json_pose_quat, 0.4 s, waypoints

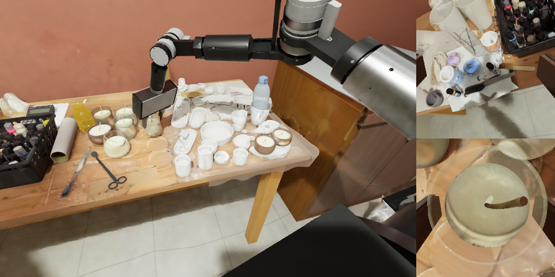R 766 -121 70, 37 14 -92, 35 -94 0, 64. L 537 444 403, 77 0 -64, -33 -86 -40, 74. Base. Head -27 40. Camera 122 -27 505, 68 -35 -64, -45 -89 0
{"right": {"position": [0.766, -0.121, 0.070], "rotation": [0.037, -0.963, -0.173, -0.201], "gripper": 0.064}, "left": {"position": [0.537, 0.444, 0.403], "rotation": [0.114, -0.874, 0.240, -0.407], "gripper": 0.074}, "base": [0.000, 0.000, 0.000], "head": [-0.471, 0.698]}

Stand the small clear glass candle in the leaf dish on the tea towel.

{"right": {"position": [0.764, -0.275, 0.104], "rotation": [0.038, -0.963, -0.175, -0.200], "gripper": 0.022}, "head": [-0.468, 0.697]}
